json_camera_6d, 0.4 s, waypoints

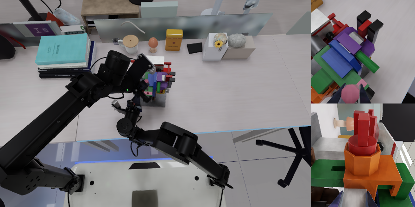R -79 -40 757, 24 -89 38, 1 -39 -92, 25. L -36 -75 600, 55 -12 83, 62 72 -31, 15. Camera 793, 1 -39 -92
{"right": {"position": [-0.079, -0.040, 0.757], "rotation": [-0.970, -0.228, 0.089, 0.007, -0.391, -0.921], "gripper": 0.025}, "left": {"position": [-0.036, -0.075, 0.600], "rotation": [0.557, -0.683, -0.473, 0.623, 0.720, -0.306], "gripper": 0.015}}

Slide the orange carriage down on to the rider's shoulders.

{"right": {"position": [-0.079, -0.039, 0.757], "rotation": [-0.970, -0.228, 0.089, 0.007, -0.391, -0.921], "gripper": 0.000}, "left": {"position": [-0.035, -0.073, 0.610], "rotation": [0.545, -0.685, -0.483, 0.637, 0.713, -0.293], "gripper": 0.000}}
